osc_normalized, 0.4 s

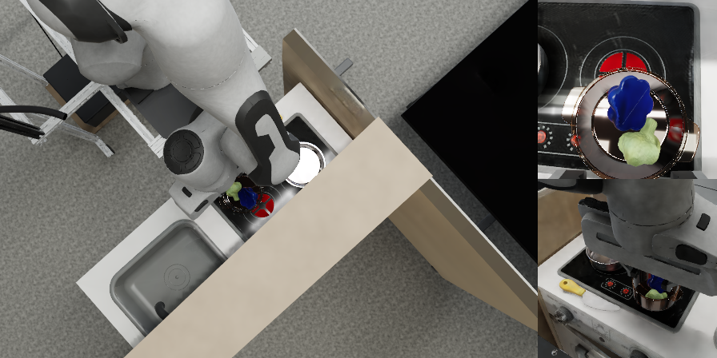R 321 -49 86, 20 5 -98, 7 -100 -3, 43. Camera 418 -10 1217, -4 2 -100, 67 74 -1

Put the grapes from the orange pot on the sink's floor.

[0.120, -0.053, -0.040, 0.098, 0.002, 0.133, 0.16]
